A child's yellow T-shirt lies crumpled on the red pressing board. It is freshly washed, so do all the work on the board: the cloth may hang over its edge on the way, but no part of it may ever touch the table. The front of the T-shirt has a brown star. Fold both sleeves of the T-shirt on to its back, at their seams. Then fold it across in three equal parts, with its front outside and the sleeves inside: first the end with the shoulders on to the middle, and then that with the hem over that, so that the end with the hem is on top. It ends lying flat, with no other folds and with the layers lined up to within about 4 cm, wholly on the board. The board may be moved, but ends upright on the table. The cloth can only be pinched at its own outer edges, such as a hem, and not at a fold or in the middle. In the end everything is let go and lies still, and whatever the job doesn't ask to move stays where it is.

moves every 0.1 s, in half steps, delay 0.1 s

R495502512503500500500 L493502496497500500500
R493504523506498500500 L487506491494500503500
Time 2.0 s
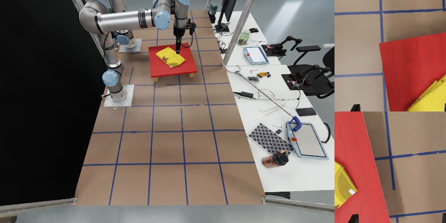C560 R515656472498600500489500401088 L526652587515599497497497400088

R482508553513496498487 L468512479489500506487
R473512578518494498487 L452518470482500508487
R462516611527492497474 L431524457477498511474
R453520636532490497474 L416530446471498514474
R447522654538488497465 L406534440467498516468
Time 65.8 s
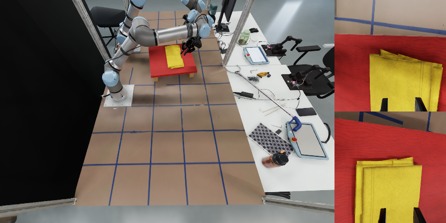C560 R527693515447584491417446488033 L521692575447584491584554512033

R406346467514502413500 L439346507514502413500
R403354467514502413500 L435354506514502413500
R416382473510502429500 L445382504510502429500
R432408479508502443500 L453406504508502443500
R454440485507502463500 L469440502505500462500
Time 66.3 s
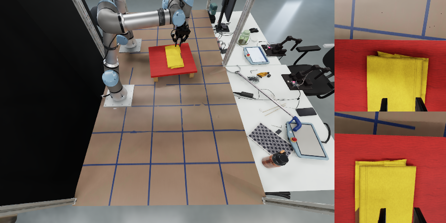C560 R514669510490599498401490486033 L512669577490599499599510513033

R473464492504500477500 L480464501504500477500
R486482495502500489500 L489482501502500489500
R493492496501500493500 L493492499
R496496499 L496498499
hold
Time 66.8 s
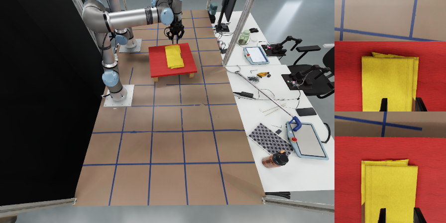C560 R511664509500600500401499487033 L510664577500600500599500513033

hold
hold
hold
hold
hold
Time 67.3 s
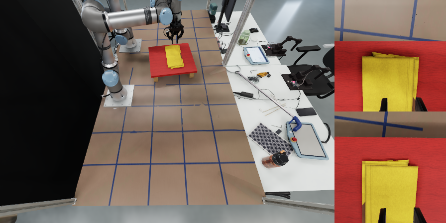C560 R510664509501600500401501487033 L510664577500600500599500513033

hold
hold
hold
hold
hold
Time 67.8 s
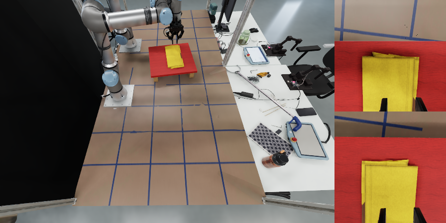C560 R510664509500600500401500487033 L510664577500600500599500513033

hold
hold
hold
hold
hold
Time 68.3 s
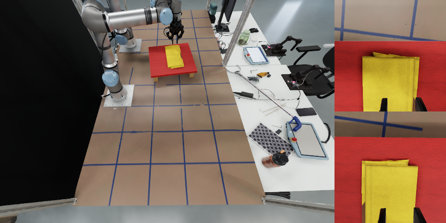C560 R510664509500600500401500487033 L510664577500600500599500513033

done
